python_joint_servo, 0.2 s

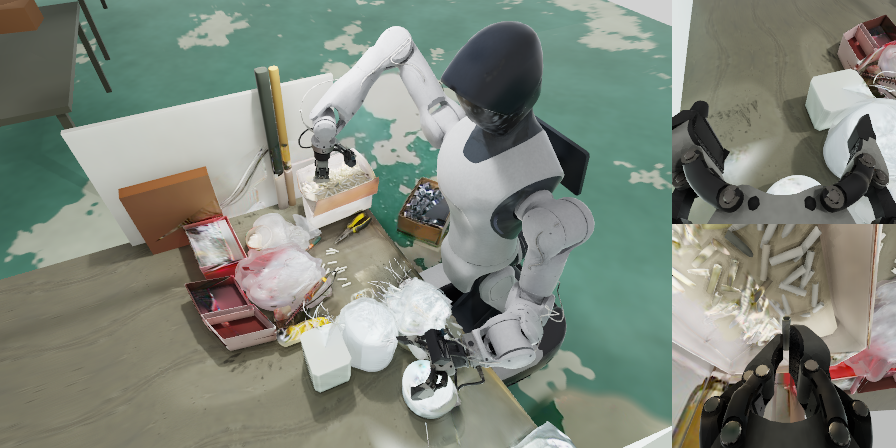R joints 77 -51 -96 -107 -119 -21 -43, 372 -406 217, 7 -2 -100, 28 96 0, 5. L joints 83 -84 -123 -126 51 -33 -63, 457 347 294, 92 -25 -30, -26 -97 0, 121. Camera 718 625 1186, -24 -62 -74, -93 38 -2
right.servo_j([1.345, -0.885, -1.673, -1.869, -2.076, -0.360, -0.754])
right.gripper.move(0.005)
left.servo_j([1.453, -1.464, -2.140, -2.204, 0.896, -0.570, -1.103])
left.gripper.move(0.121)

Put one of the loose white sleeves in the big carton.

right.servo_j([1.264, -0.849, -1.686, -1.836, -2.094, -0.343, -0.706])
right.gripper.move(0.000)
